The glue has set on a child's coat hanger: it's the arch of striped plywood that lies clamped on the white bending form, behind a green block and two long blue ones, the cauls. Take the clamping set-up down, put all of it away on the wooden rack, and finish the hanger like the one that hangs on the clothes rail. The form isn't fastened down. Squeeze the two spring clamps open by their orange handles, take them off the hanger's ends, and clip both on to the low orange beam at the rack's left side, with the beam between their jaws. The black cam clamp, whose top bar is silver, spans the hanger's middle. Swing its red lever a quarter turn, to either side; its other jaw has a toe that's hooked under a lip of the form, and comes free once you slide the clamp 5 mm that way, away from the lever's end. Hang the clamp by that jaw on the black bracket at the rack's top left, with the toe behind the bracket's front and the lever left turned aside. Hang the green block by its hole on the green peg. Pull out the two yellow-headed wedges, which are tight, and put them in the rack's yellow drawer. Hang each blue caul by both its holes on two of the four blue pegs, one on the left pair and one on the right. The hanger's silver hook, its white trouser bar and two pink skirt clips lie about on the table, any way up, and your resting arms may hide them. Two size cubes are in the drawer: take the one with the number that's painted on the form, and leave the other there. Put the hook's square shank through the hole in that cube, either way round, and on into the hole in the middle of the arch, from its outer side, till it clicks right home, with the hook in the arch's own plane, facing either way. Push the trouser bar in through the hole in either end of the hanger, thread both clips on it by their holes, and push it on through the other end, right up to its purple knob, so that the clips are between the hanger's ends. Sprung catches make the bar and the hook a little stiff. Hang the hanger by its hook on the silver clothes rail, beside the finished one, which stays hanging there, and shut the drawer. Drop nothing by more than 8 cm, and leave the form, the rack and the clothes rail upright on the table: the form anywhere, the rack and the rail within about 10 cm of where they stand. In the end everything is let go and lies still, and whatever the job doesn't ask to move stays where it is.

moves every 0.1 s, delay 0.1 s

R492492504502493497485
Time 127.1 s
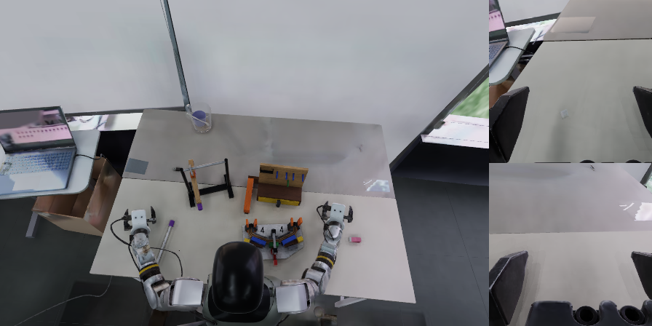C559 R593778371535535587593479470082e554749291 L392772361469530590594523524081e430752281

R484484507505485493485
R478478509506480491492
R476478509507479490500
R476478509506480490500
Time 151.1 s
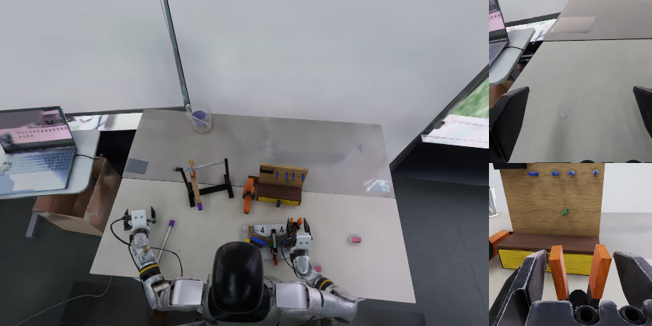C559 R544760349497501600600501503034e568736274 L392772361469530590594523524081e430752281

R500500500500500500467
R500500500500500500471
R500500500500500500471
R500500500500500500471
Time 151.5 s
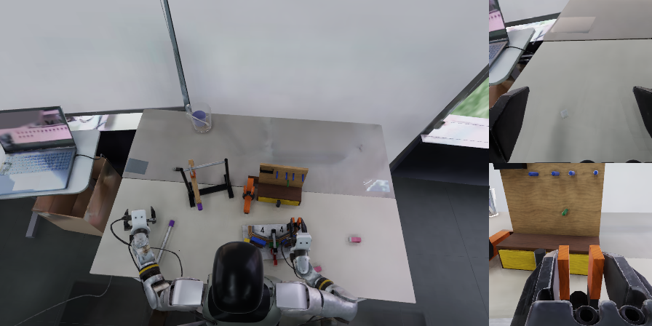C559 R544761349497501600600501503031e569735275 L392772361469530590594523524081e430752281

R500490500
R500479500
R487476505500501500490
R474481510499503501490
R477489509
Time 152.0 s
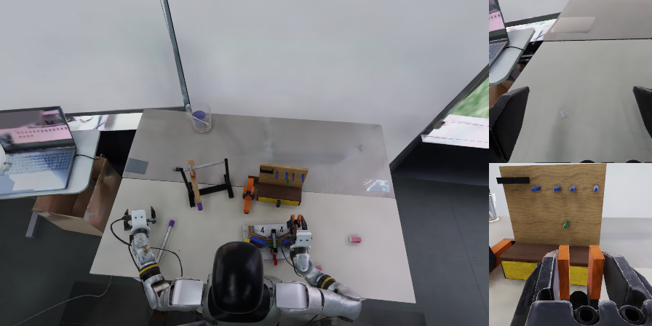C559 R541753351498501600600502502031e569734276 L392772361469530590594523524081e430752281

R475495509499502499490
R470500511500503499490
R464499514
R465500514500503497490
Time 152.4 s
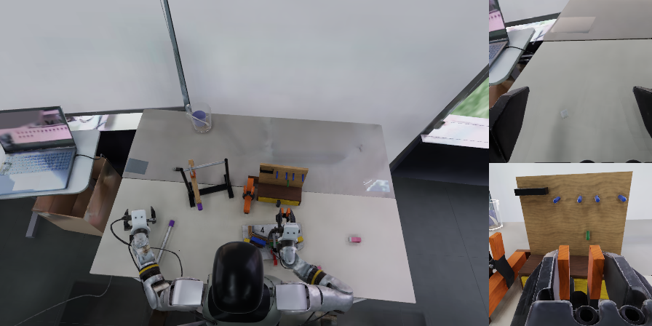C559 R530752356501501600600503499031e565740283 L392772361469530590594523524081e430752281

R465500514500504497490
R465500514500504497490
R466501514500504497490
R466500515500504497490
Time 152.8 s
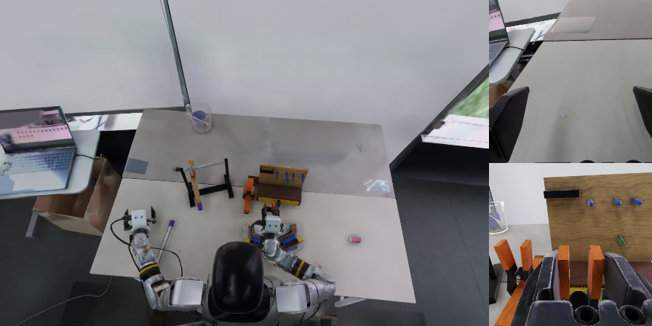C559 R515751363506501600600503494031e553748292 L392772361469530590594523524081e430752281

R468500514500504497490
R480500509500503497490
R484500507501502497490
R484498507502502498490
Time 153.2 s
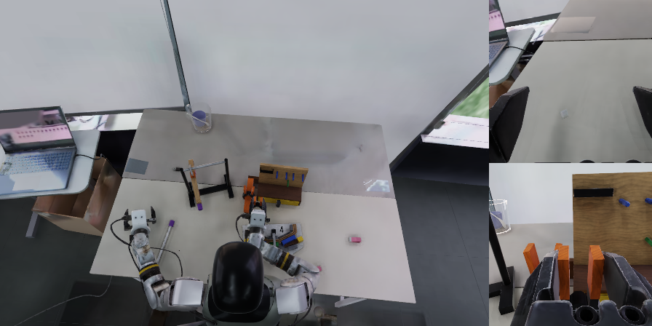C559 R509752366509502600600500491031e545751298 L392772361469530590594523524081e430752281

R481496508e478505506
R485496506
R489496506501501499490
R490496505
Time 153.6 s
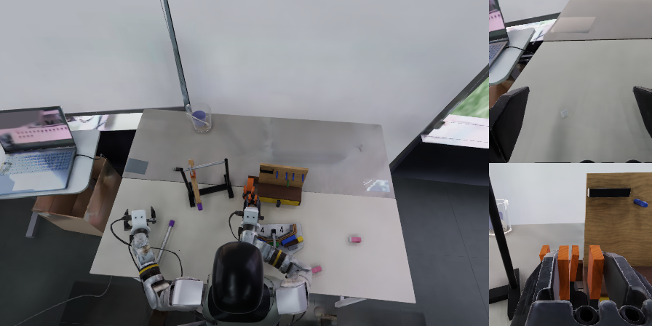C559 R504752368511502599599499489031e540752300 L392772361469530590594523524081e430752281

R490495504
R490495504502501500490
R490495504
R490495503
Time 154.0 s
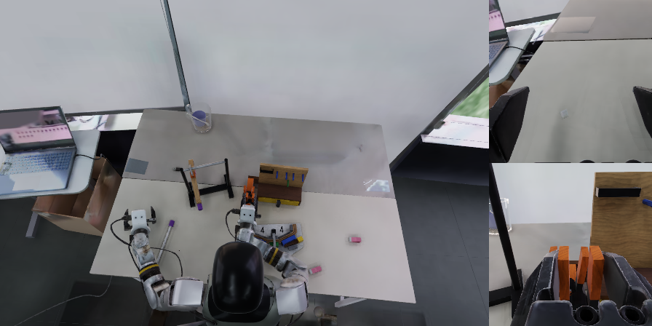C559 R501752370512502599599500488031e537752301 L392772361469530590594523524081e430752281

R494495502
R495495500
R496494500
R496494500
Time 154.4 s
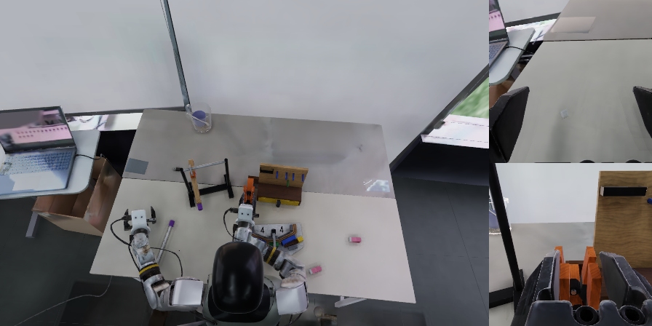C559 R500752370513502599599499487031e535752301 L392772361469530590594523524081e430752281

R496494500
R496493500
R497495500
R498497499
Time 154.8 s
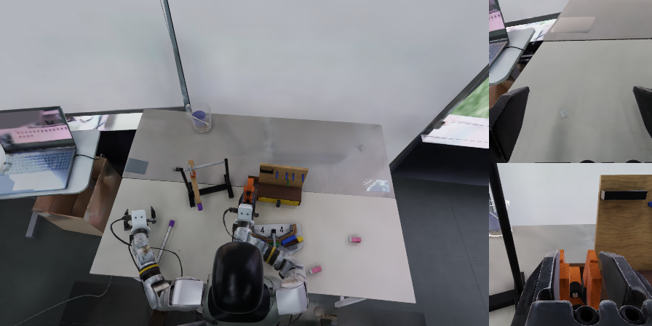C559 R500751370513501599599499487031e535752302 L392772361469530590594523524081e430752281

R498498499
R498499499
hold
hold
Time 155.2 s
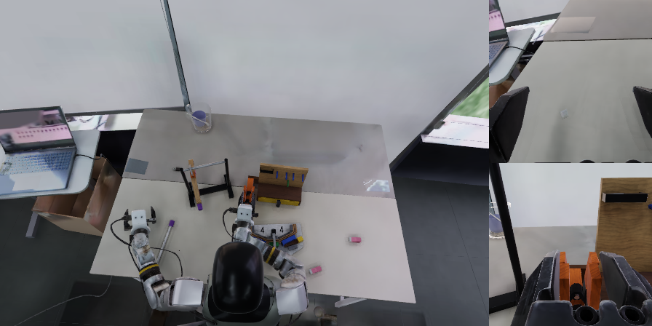C559 R499750370512500599599500488031e535752302 L392772361469530590594523524081e430752281

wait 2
R499496498505501499490
R499493496510503499490
R499500497508502499490
R500508499504501499490
R501512500
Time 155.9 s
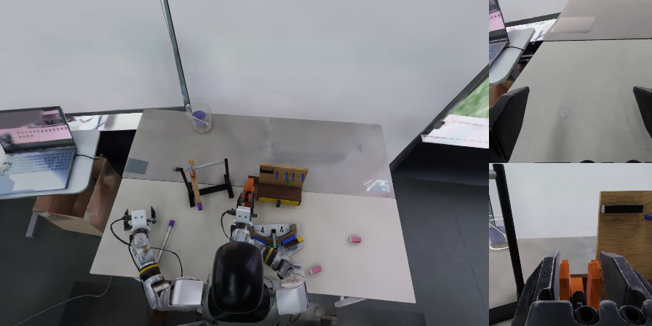C559 R499749369514491599599500486031e533752301 L392772361469530590594523524081e430752281

R501510500
R501509499
R500510499
R500512499
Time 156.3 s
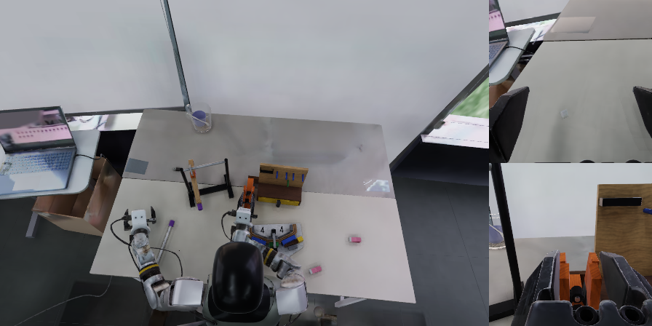C559 R499752369515491598599500485031e533753301 L392772361469530590594523524081e430752281

R500512500
R501510500
R500507499
R500505499
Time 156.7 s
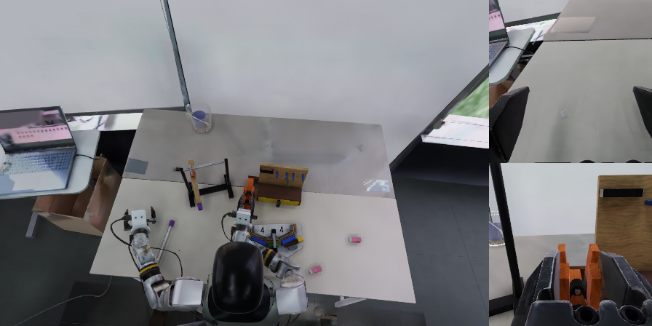C559 R499754370515491598599500485031e532753300 L392772361469530590594523524081e430752281

R500504499
R500504499
R500503499
R500503499
hold
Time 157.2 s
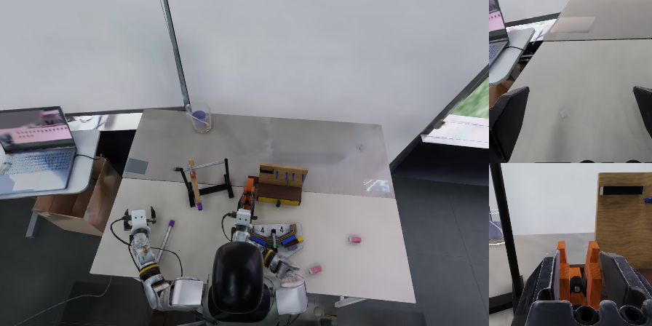C559 R499754369515491599599500485031e532753300 L392772361469530590594523524081e430752281

hold
hold
hold
R500500500500500500531 L511495493502508498460
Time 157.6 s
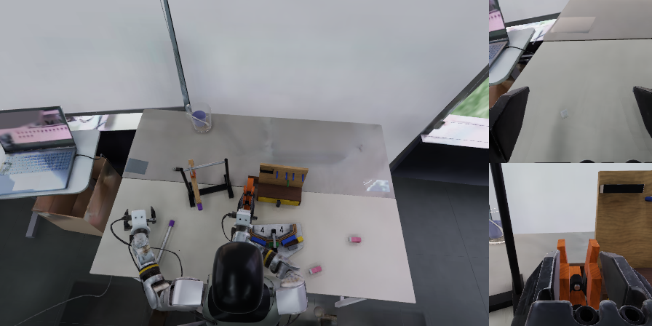C559 R499755369515491599599500485031e532753300 L392772361469530590594523524081e430752279

R500500500500500500531 L521490486504516496460
R500500500500500500525 L528483483506521495469
R500500500500500500506 L529478484508522494488
L530478484508522494500
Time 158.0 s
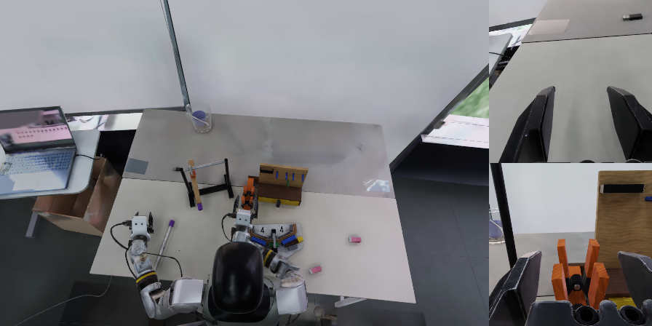C559 R499755369515491599599500485061e532753300 L400770355492528596599517504037e429751273

L529479483508521494500
R505499486 L526480484507520495500
R510499472 L524482485507518496500
R509496468 L518486487506514496500
